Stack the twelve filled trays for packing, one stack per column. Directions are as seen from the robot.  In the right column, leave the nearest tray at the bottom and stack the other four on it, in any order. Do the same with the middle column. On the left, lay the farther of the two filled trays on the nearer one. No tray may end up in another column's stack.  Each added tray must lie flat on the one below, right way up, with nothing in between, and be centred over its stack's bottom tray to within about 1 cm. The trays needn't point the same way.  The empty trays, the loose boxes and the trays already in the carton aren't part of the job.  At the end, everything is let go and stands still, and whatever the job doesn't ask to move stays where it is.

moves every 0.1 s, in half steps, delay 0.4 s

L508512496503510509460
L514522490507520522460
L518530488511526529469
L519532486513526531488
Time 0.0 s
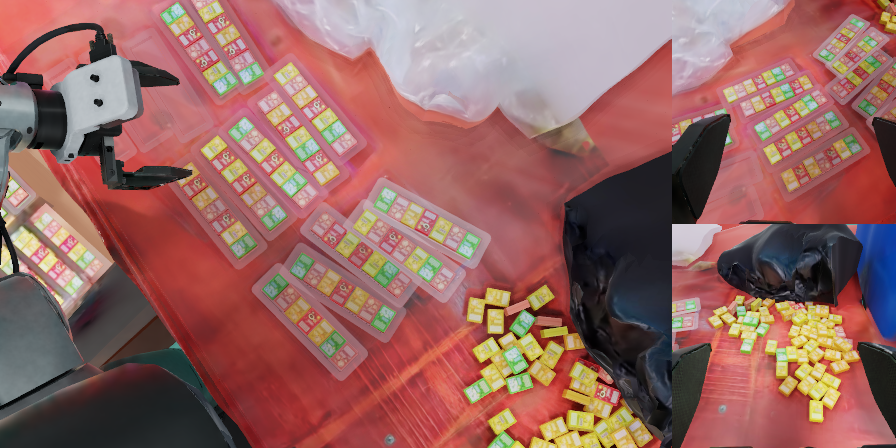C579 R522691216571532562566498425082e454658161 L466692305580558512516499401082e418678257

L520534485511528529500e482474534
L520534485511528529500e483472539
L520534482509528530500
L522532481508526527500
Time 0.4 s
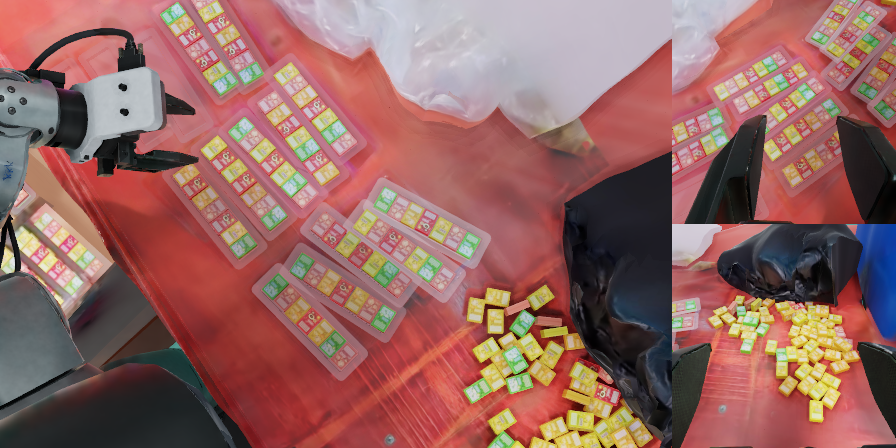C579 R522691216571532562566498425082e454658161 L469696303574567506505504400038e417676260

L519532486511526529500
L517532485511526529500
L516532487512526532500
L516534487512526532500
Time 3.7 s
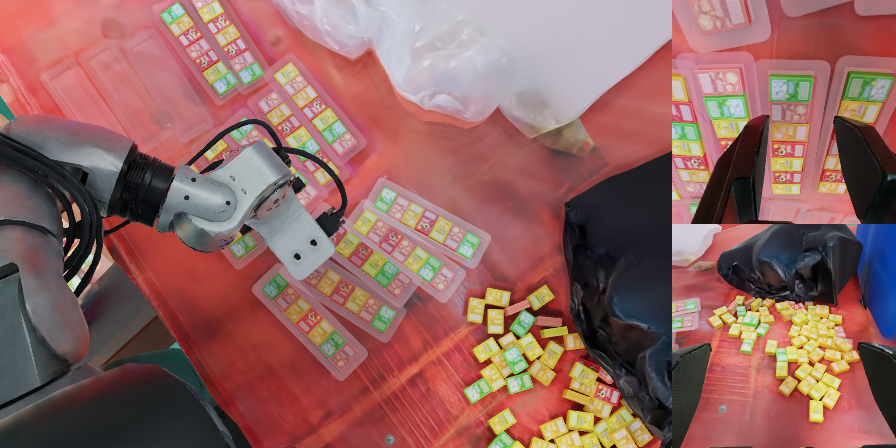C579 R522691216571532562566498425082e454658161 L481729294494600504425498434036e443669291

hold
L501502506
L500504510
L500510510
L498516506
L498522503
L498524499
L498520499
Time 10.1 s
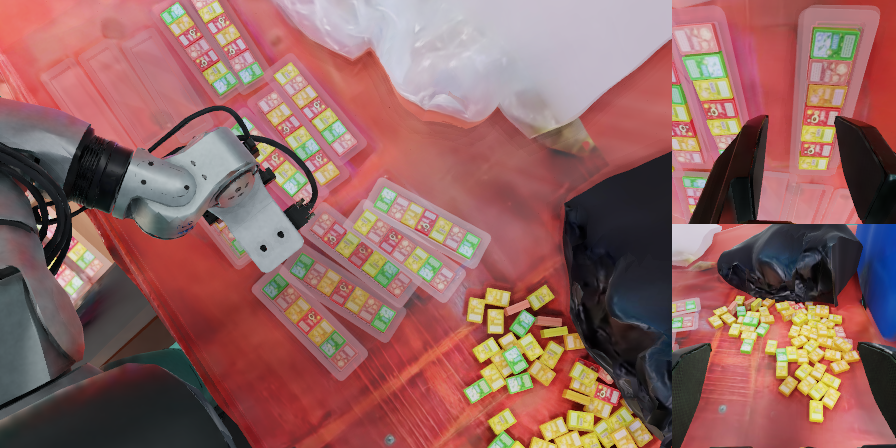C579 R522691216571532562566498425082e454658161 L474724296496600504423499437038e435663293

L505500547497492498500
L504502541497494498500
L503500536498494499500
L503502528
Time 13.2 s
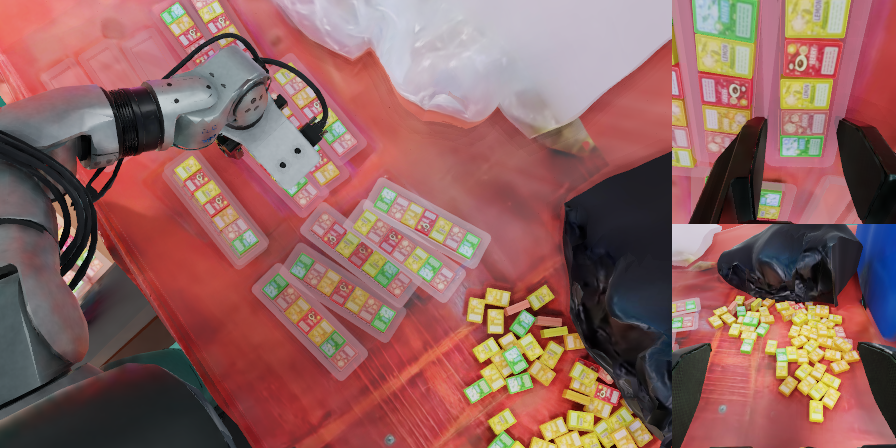C579 R522691216571532562566498425082e454658161 L477733314499600499429499429033e442666293

L498488496
L498476499
L488454489
L481440482
L488456482
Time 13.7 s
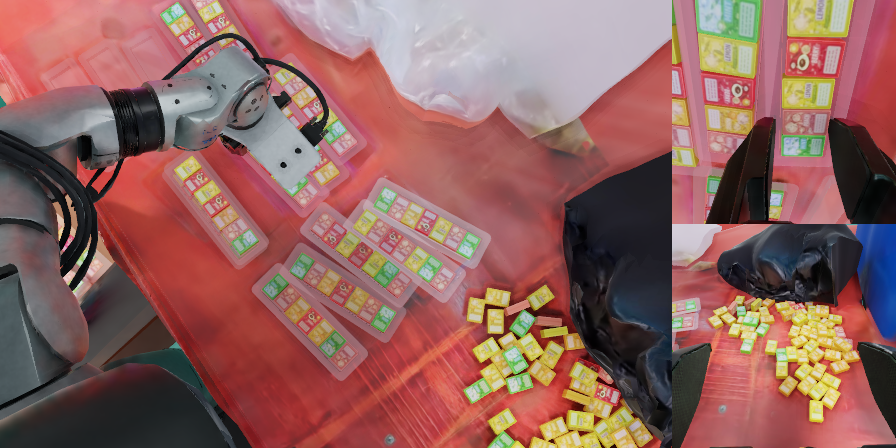C579 R522691216571532562566498425082e454658161 L477733314500600500429499430028e441666293

L507476490
L508490498
L503494502
L503494502
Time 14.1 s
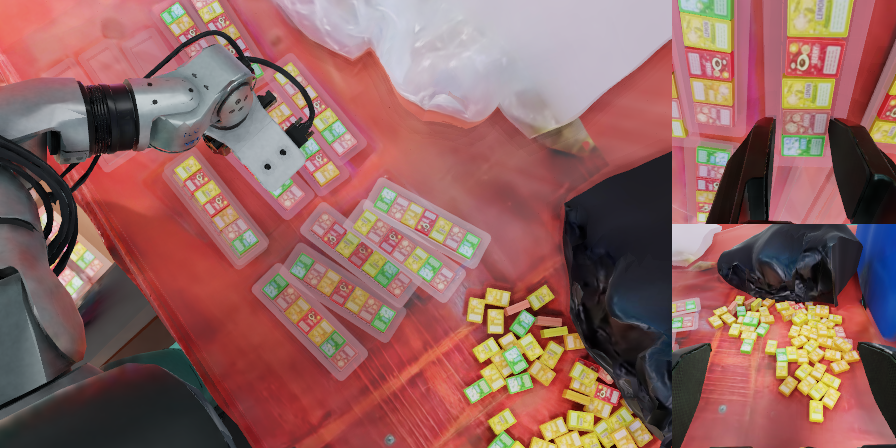C579 R522691216571532562566498425082e454658161 L473727313498600500429498430028e437662294

L501494503
L501496503
hold
hold
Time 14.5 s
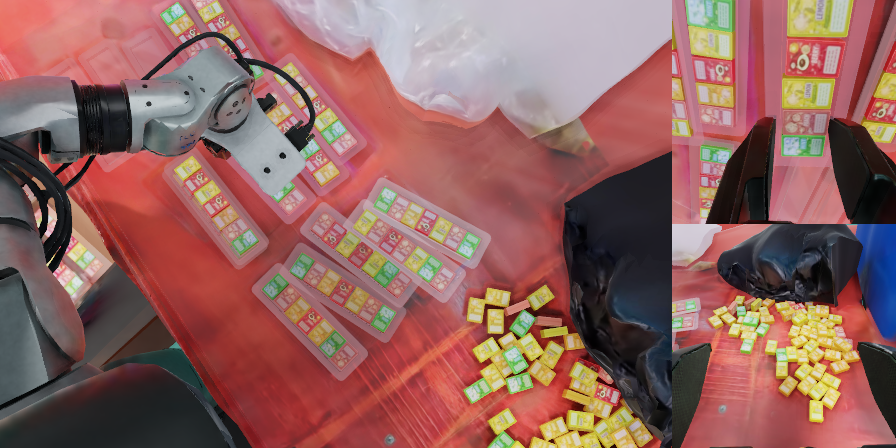C579 R522691216571532562566498425082e454658161 L474725311499600500428499430028e436661294

hold
L476498482500504500490
L453496463500510500490
L450494452500512500490
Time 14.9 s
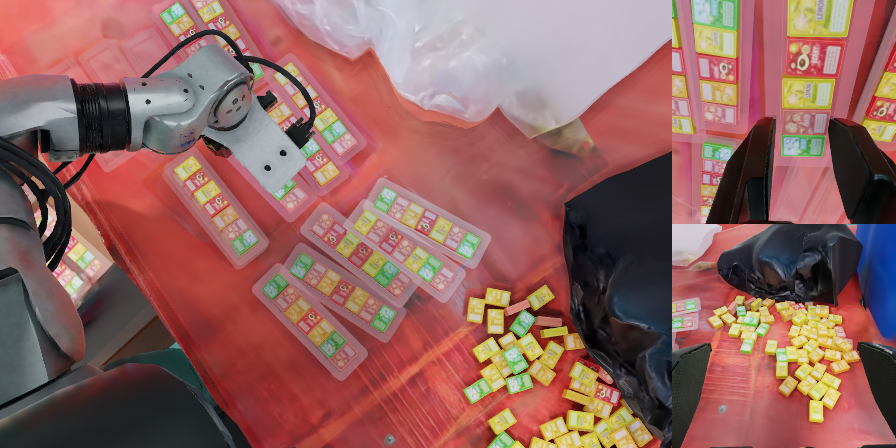C579 R522691216571532562566498425082e454658161 L474725312500600499429499430028e435661294

L468494454499512494490
L479502464500510493490
L480506472501508496490
L494514484501506496490
L500520493
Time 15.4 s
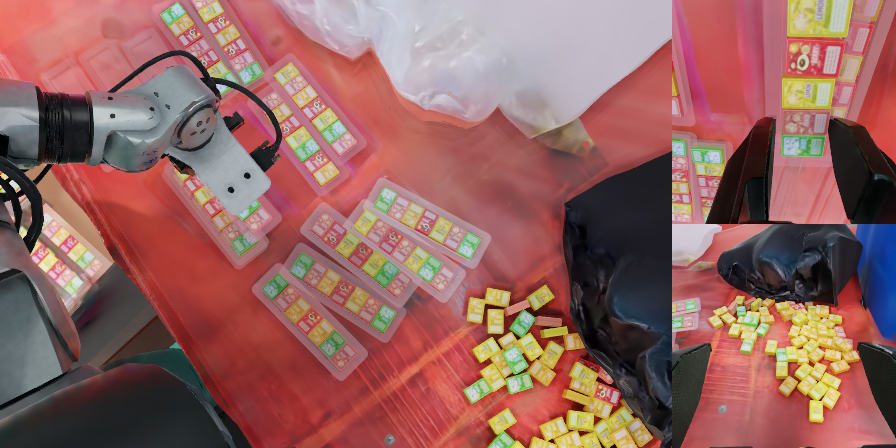C579 R522691216571532562566498425082e454658161 L465725306497600499426497433028e429657292

L499522497
L495520497
L493514496501502503514
L496508495499502502511
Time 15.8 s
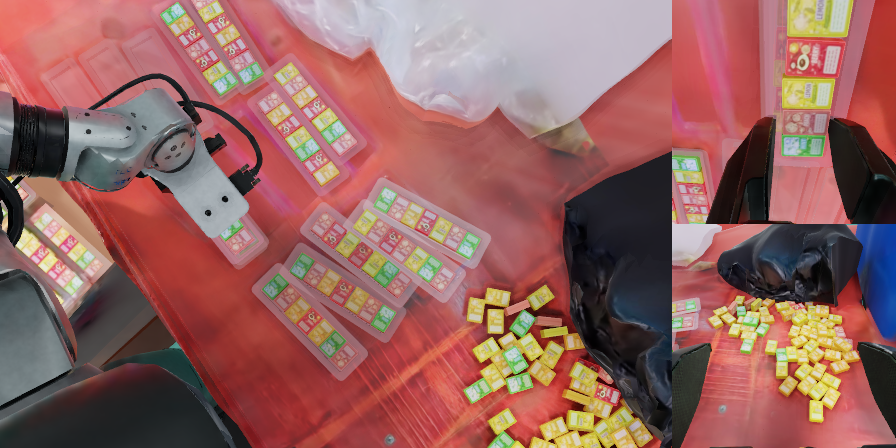C579 R522691216571532562566498425082e454658161 L462726302500600499424499435028e425655291

L495506497499502502509
L496506495
L496506495
L496504495
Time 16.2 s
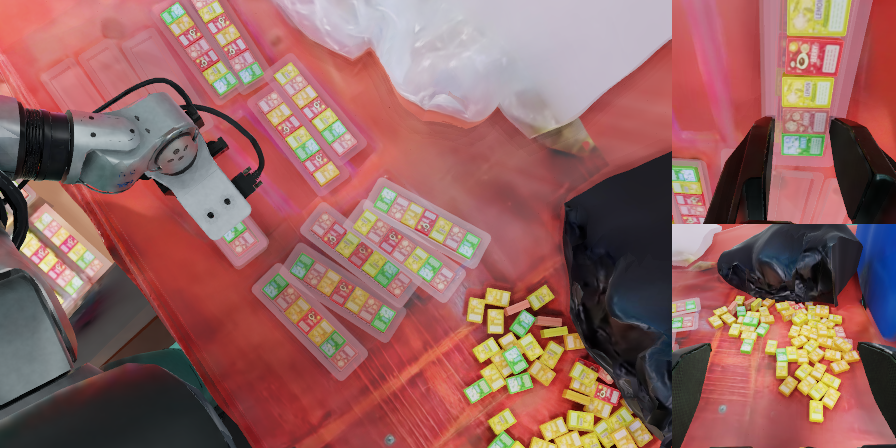C579 R522691216571532562566498425082e454658161 L462728302500600499423499436034e425657291

L497492498
L497478498
L513464499
L529456500
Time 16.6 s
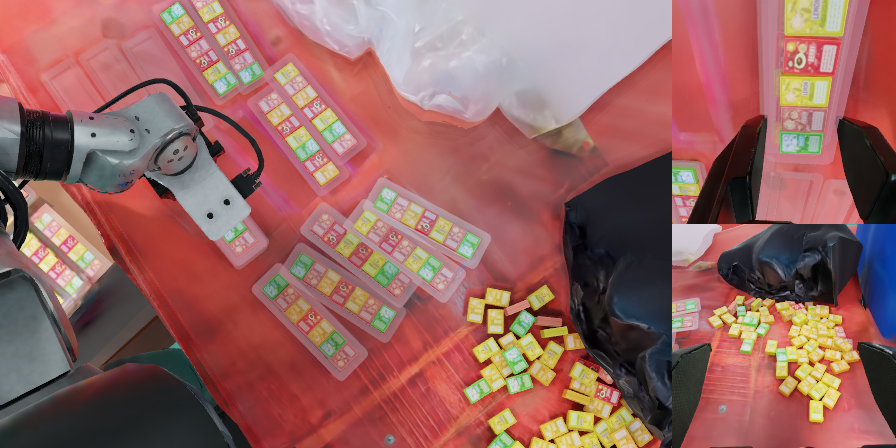C579 R522691216571532562566498425082e454658161 L462728302500600499423499436039e425657291

L524470500
L508484498
L499496497
hold
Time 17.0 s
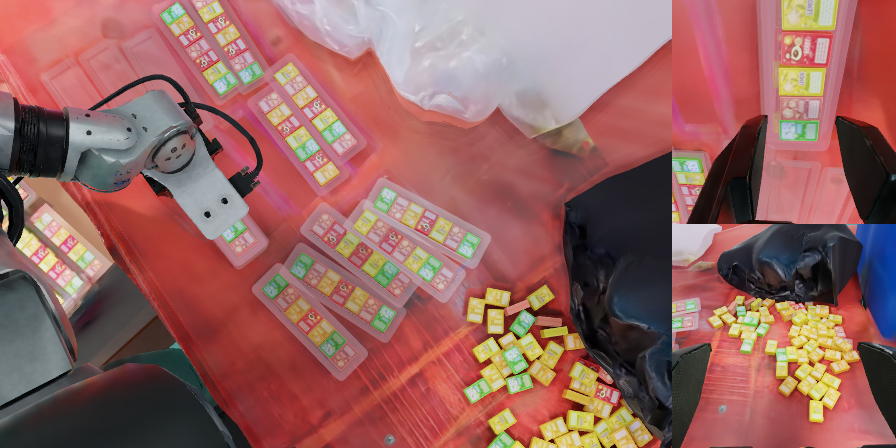C579 R522691216571532562566498425082e454658161 L463725302499600499422499437039e425655291

hold
hold
L531500501
L560504504
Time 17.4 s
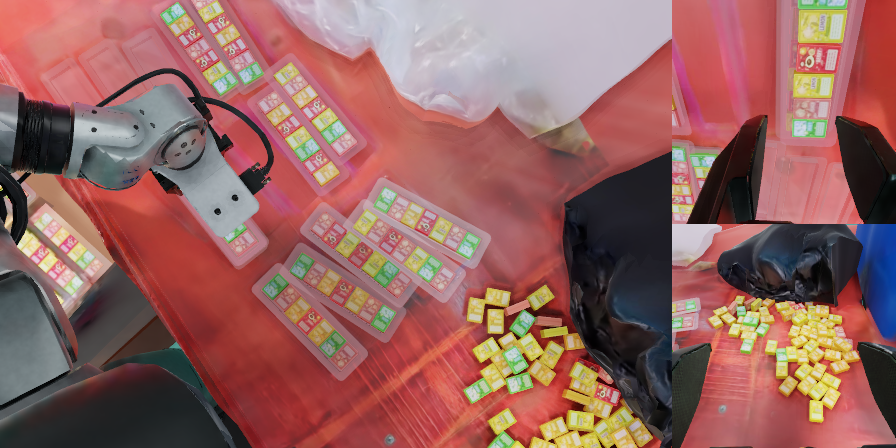C579 R522691216571532562566498425082e454658161 L465722302499600499422499437039e426654292

L573510506
L535514502502502508500
L535514505503502507500
L552512506
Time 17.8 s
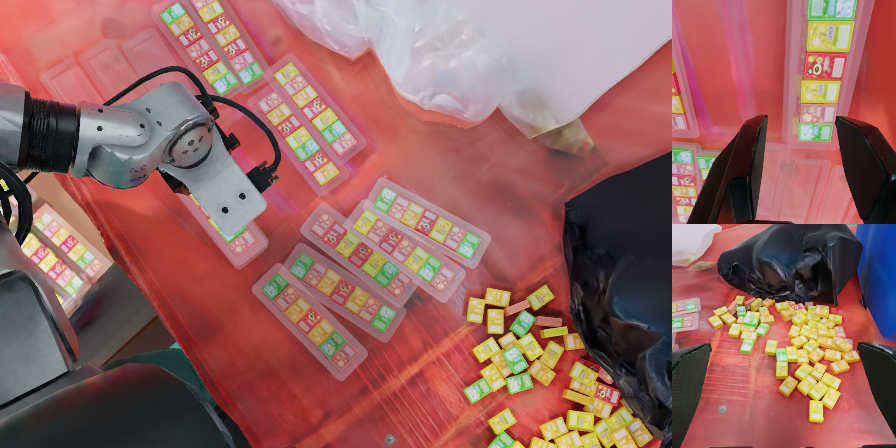C579 R522691216571532562566498425082e454658161 L469721302501600498423500437039e428656293

L573510506
L544510506501502506500
L536510507503502507500
L539508507
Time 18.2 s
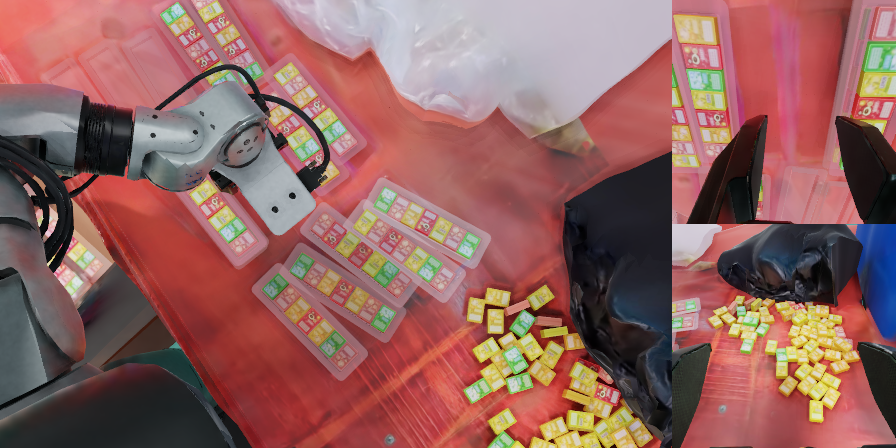C579 R522691216571532562566498425082e454658161 L480722302501600498422500437039e437662294

L545506504
L534506506
L530504506
L528502505503504499500
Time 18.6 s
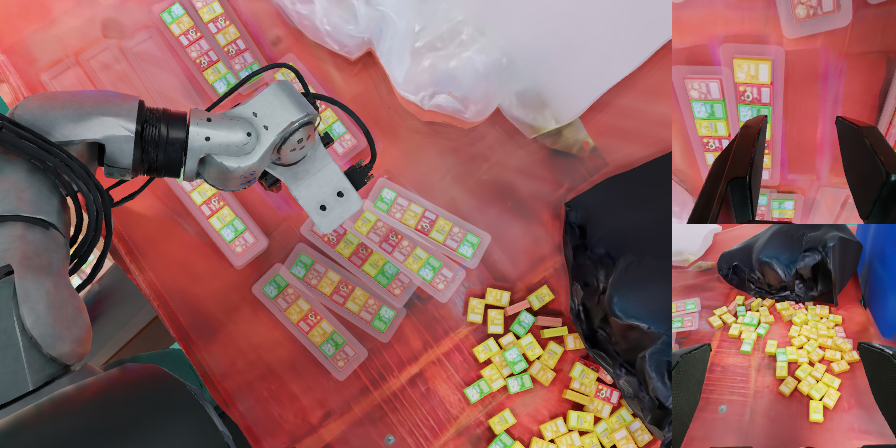C579 R522691216571532562566498425082e454658161 L490724303500600498422499438039e447665294

L522502503
L515506503
L511508502
L511508502
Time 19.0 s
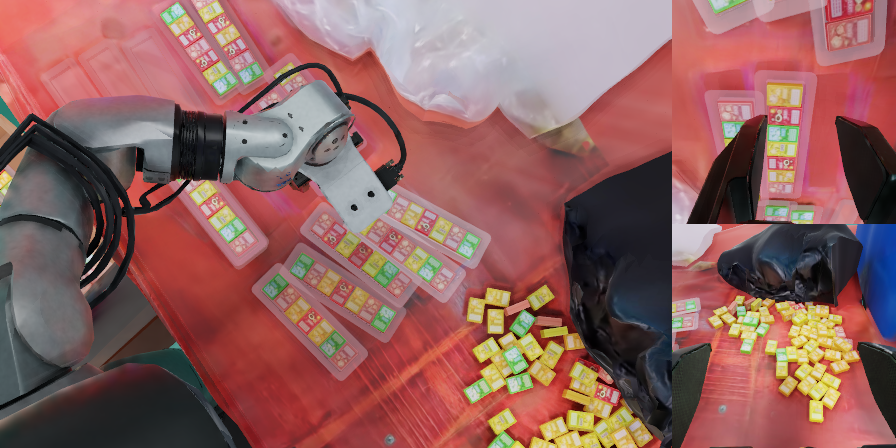C579 R522691216571532562566498425082e454658161 L496725303499600499422498438039e454667293

L511508502
L509508501
L509508501
L507504500
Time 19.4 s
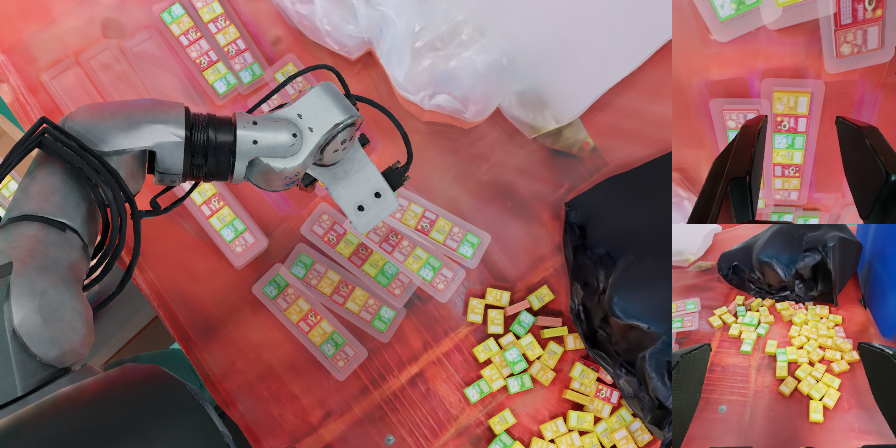C579 R522691216571532562566498425082e454658161 L497726303498600498422498438039e455667293

L507502500
L507498500
L507498500
L508498498
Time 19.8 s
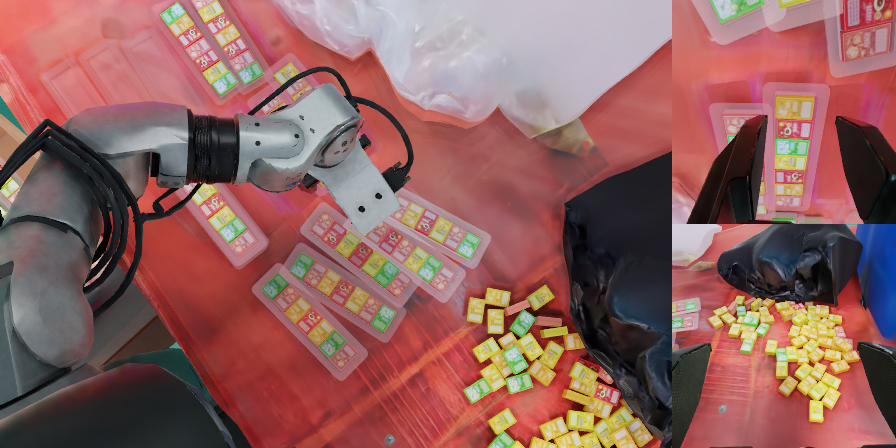C579 R522691216571532562566498425082e454658161 L498728303499600499422498438039e456668292

L508498498
L507498500
L504498501
hold
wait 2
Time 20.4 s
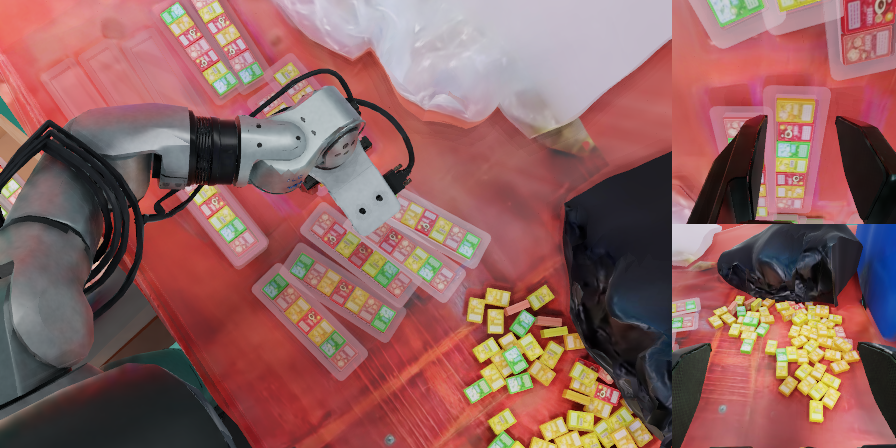C579 R522691216571532562566498425082e454658161 L498728303499600499421498439039e456668292

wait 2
L500512500
L502522501
L499526502
L496526502
L497518501
L496514499
